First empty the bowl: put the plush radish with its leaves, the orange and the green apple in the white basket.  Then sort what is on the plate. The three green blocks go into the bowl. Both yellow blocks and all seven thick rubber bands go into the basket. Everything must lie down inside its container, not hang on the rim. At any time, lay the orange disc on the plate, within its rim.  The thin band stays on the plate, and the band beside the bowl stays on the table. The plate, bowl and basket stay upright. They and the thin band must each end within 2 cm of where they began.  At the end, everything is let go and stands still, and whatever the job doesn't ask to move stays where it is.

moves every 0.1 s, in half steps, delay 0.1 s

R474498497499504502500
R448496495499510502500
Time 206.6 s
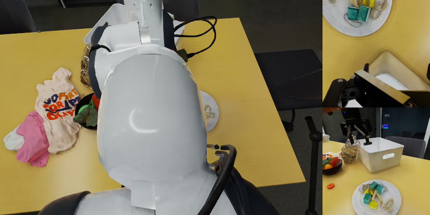C562 R494652370509598515404513474088e496556244

R399492492496522505500
R357490487491534508500
R330488486487550513500
R319488490485564516500
R320500492485568516500
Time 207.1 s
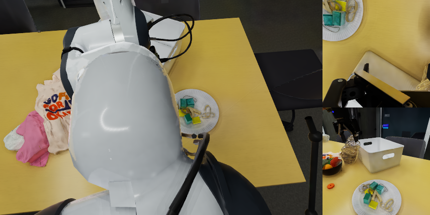C562 R470651366507599510400507494088e493556247

R322512497483570515500
R336542498484560513500
R346566498486550512500
R390576500488534508500
R427576506492522507500
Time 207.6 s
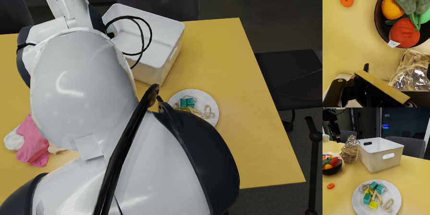C562 R443657364502600502403501525088e489557256

R461550510496514505500
R480524512498508503500
R487504510500506503500
R488494508
R489492507
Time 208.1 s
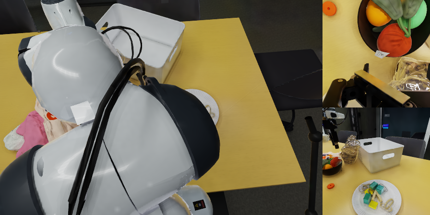C562 R437666364501600499405501531088e486557263

R491494505
R492496504
R493498502
R496500499
hold
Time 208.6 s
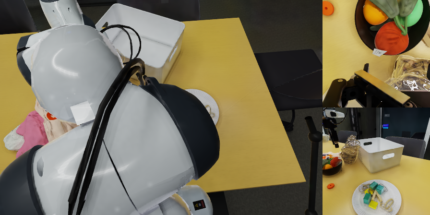C562 R436665365500600500405500532088e486558264

hold
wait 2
R496526492499498502500
R494550485500496500500
R490586474500494500500
R489612463498490499500
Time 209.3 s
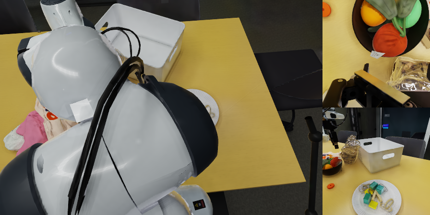C562 R434669364499600500405499532088e485558266

R493618464498492499500
R500612472500494497500
R505590484
R508570493
R511552499
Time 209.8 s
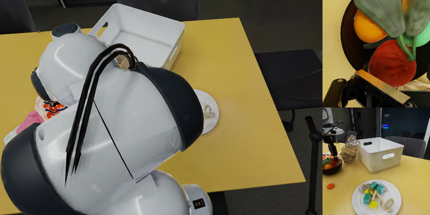C562 R432689359498600498404499529088e483560272

R510540500504496495500
R510532500504496495500
R511526499504496495500
R511518499504496495500
R511510499504496495500
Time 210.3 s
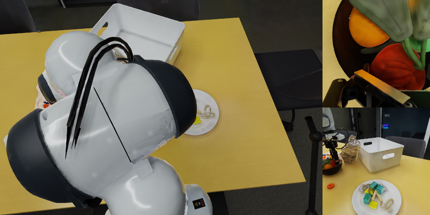C562 R432695359498600498404499529088e482561276

R511504499504498495500
R512502497504498495500
R512500497504496495460
R512500497502498497460
R510498497502498497460
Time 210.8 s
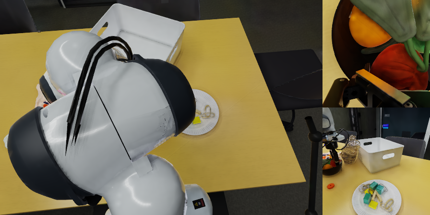C562 R433696359499600500404499528075e482561277

R508498496501500498460
R507484495500500497460
R507470495498500499460
R505452497498500499460
R504436495
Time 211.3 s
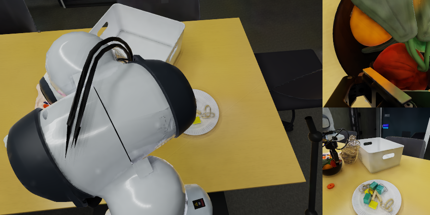C562 R433694359500600500404500528072e482561275

R502410497
R500388497
R497390498
R495400496
R492432494496500505490
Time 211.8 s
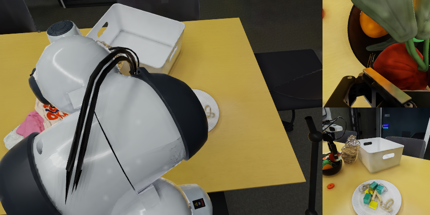C562 R435679360502600502404502529072e484558267

R491460493493498505490
R489480494492498507490
R489490494492498507490
R488492496492498507490
R488492496492498507490
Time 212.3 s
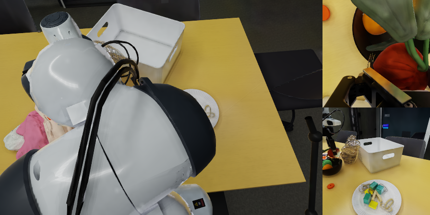C562 R435675359502600502404501529072e486558263

R491492498493496505490
R493492502
R496496505
R498500503
hold
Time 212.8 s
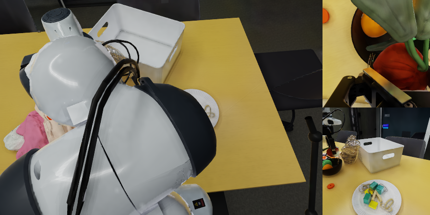C562 R434673359500600500404500528072e486558263

R499504502
R499504502
R499504502
hold
hold
hold
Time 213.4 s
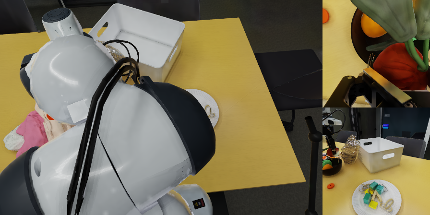C562 R434674359500600499404500527072e486558264

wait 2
R508476512
R517454524503502500490
R533412549503504500490
R548378566504506501490
R560358588504508501490
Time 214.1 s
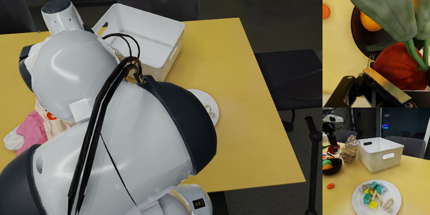C562 R435666365499600500404499529072e486558264

R567350602506508502490
R569366619506510502490
R568386633506510502490
R565418653506512502490
R562444669505514504490
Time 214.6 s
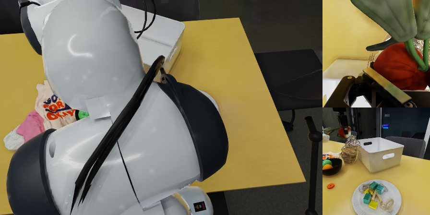C562 R448640385496600506407494536072e488559270

R558474684505514504490
R557492693505516504490
R550516698505516504490
R544534698505514504490
R535562691505514504490
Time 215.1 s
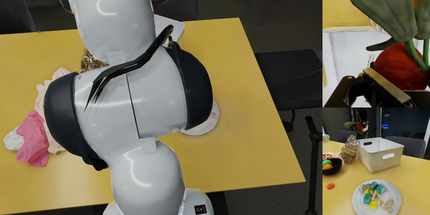C562 R458637417493599511411489544072e487568291

R527584685505514504490
R513614664505512504490
R503634648505514504490
R488654615508514503490
R475666593509514505490
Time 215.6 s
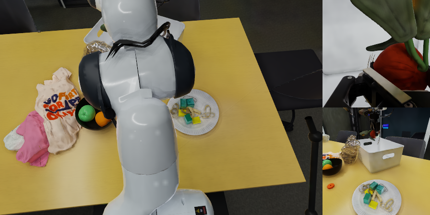C562 R462658442492599513414487549072e486586314

R467664561508512503490
R463658537506512502490
R467624522506510502490
R476596514506508502490
R488568506504508501490
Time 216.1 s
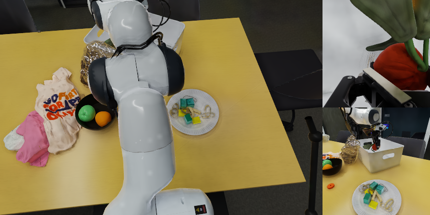C562 R456688449491598515415484551072e483600323

R496552502504508501490
R500530500503508500490
R502516501503508500490
R502504501503506500490
R502500501503506500490
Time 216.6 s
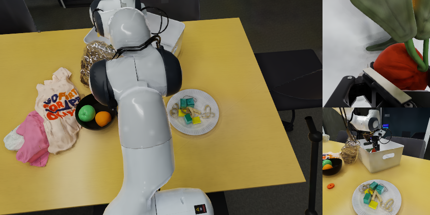C562 R455695449491598515416484551072e483603324

R502500501503506500516
R502500501503506500516
R502500501503506500516
R501500498503504500509
R502500497
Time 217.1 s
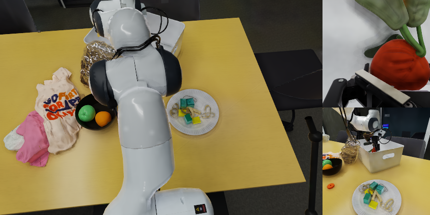C562 R455695450491598517417483553088e482603324

R502498494
R503496492
R502494494
R502494494
R501496496
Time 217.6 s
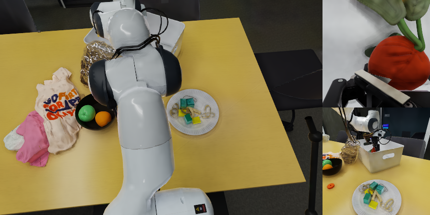C562 R455695450491598517417483553087e482602324

hold
hold
hold
hold
hold
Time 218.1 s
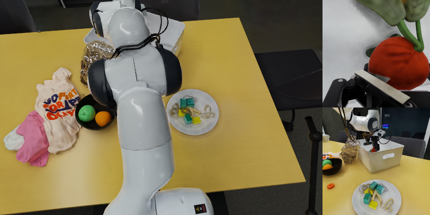C562 R455695449491598517417483553087e482600323

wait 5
R497474500
R495446496
R481402472498494499500
R468366447497490498500
R451350407494478495500
R440350379492468494500
R437364354492454491500
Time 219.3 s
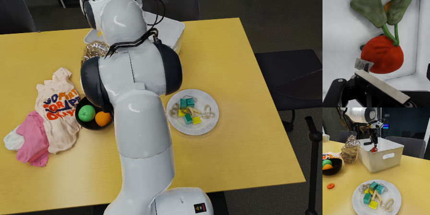C562 R448673444490598518414482548087e482590316

R440378340492446488500
R447398328491434485500
R453410320491428485500
R468434312492420484491
R481452304494416482491
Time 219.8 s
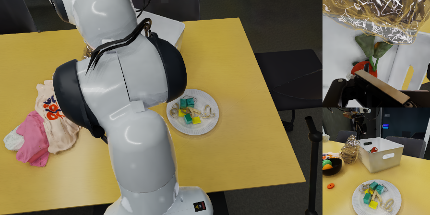C562 R435654420489599511402487518086e481574300

R496478298494414482493
R506498293494414482500
R511516292494418485500
R513526291496422486500
R509540295497432490500
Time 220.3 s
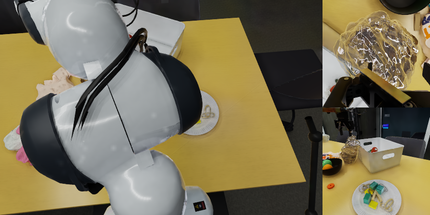C562 R432652386495600502405496469078e484561278

R502548300499438494500
R501570322501448496500
R500588342501454498500
R501588389503468500500
R500580429502480501500
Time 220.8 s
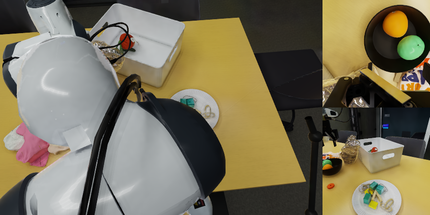C562 R432667351501600499422500438078e487557257

R498546468502488504500
R492518491502492504500
R488496503503494505500
R485486506503494505500
R485486506502494504500
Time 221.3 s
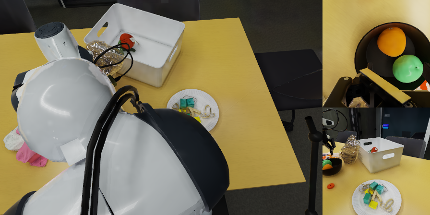C562 R434674346502600499423501436078e488557254

R486486504502494504500
R486488504502494504500
R489490504
R493494502
R498496503
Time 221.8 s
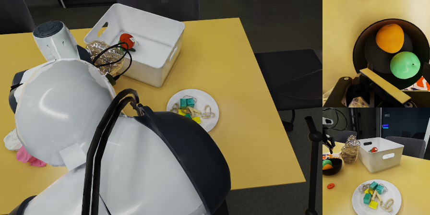C562 R432673347500600500425500434078e488556253

hold
hold
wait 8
R505522491
R512544484498498499500
R523574475498496499500
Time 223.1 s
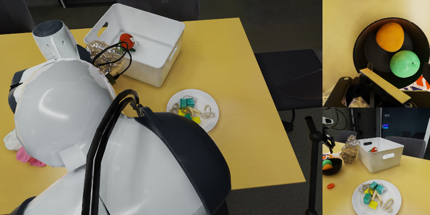C562 R433673346500600500425500433078e487557254

R529596470500494500500
R525602474
R519598482
R510578490
R505562497
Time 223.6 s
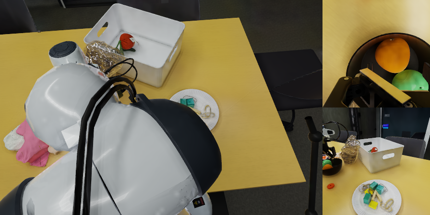C562 R436689342500600498427499432078e486557259

R504548501
R504540501
R506534502
R507530501
R507522501
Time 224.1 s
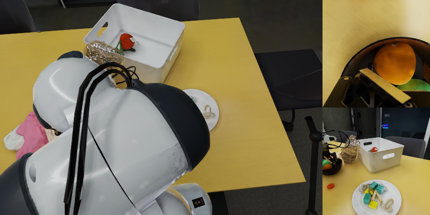C562 R436696342499600498426498432078e484558264

R507514501505498497500
R507510501505498497500
R509506502505498497500
R509506502505498497460
R509506502505498497460
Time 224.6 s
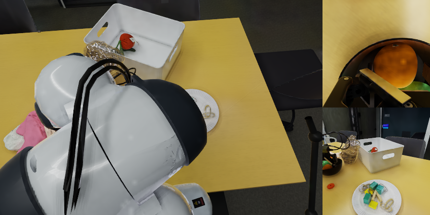C562 R436697342499600498427498432075e484558265

R507506501504498498460
R506504499504500498460
R504492498501502498460
R504480498501502498460
R501464498501502498460
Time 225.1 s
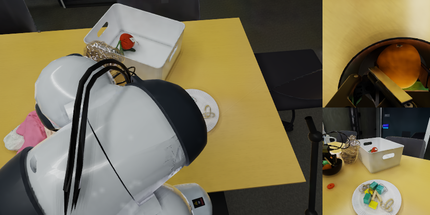C562 R436697343500600499428499430060e484558264

R500448500
R498420503
R495398503
R493398502
R493406499
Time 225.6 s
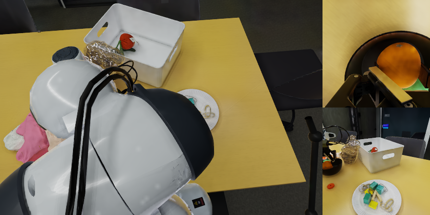C562 R435688345501600501428501430060e485557260

R495434493
R496458489
R497476488495504503490
R497484488495504503490
R497486488495504503490
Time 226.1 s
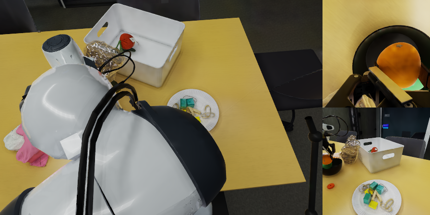C562 R435681346501600502428502430060e487557255

R494486488495504503490
R495486491
R493488492
R494492495
R495498496
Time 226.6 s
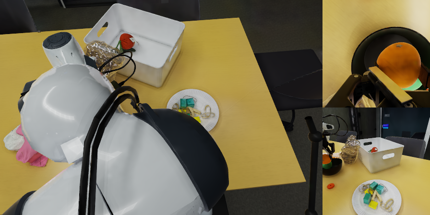C562 R435679344500600500427500432060e487557254

hold
hold
hold
hold
hold
hold
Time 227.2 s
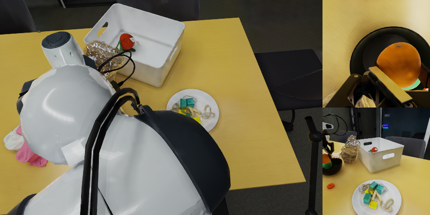C562 R435679344500600500427500432060e488556254

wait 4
R518488516500502500490
R535474536503506500490
R565444569503512500490
R591418598506518499490
R609398620507524498490
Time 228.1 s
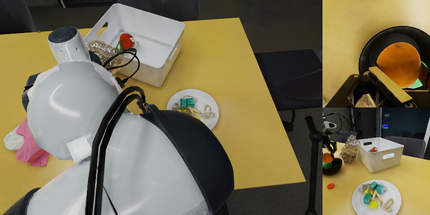C562 R441675350498600500424499435060e489556254

R620390628511528496490
R621394634512532494490
R617400636512536494490
R609418650511542493490
R600436663511548493490
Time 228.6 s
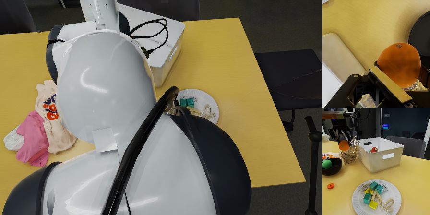C562 R460658371497600507414501450060e491557257

R584474681511554493490
R571504694511556493490
R556542700509556492490
R547568705511554493490
R537592705512550494490
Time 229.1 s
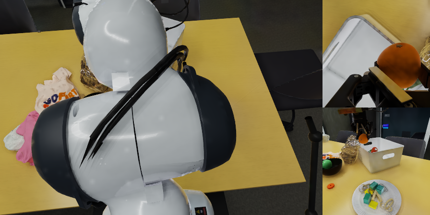C562 R474653399501599513403504478060e491560275

R532604701512546494490
R530616694511540496490
R526620689511536496490
R523630677511530496490
R521638667509526495490
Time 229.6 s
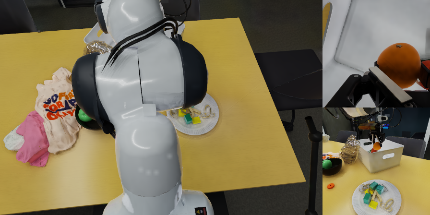C562 R479673429505598517400505502060e489575303

R516628635509520495490
R511614608508514493490
R508590577508508493490
R507568556507506495490
R506536541507506495490
